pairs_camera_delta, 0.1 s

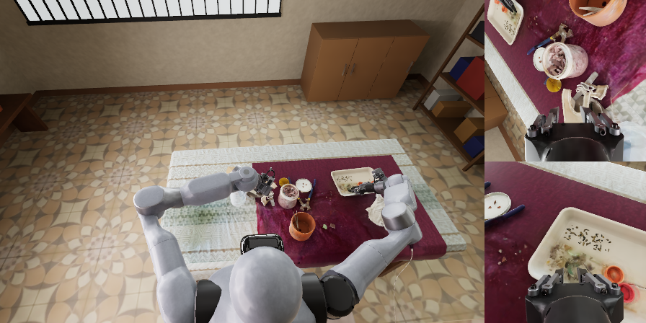R 622 161 1362, -31 18 93, 83 -43 36, 25. L 121 115 1190, 36 17 92, -55 83 6, 39. Camera 1173, -1 -64 -77

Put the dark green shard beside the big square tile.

R: position x=+0 y=+0 z=+0 rotation rx=+0.1 ry=+0.0 rz=+0.0 grip=-1 | L: position x=+0 y=+0 z=+0 rotation rx=+0.1 ry=+0.0 rz=-0.1 grip=+1
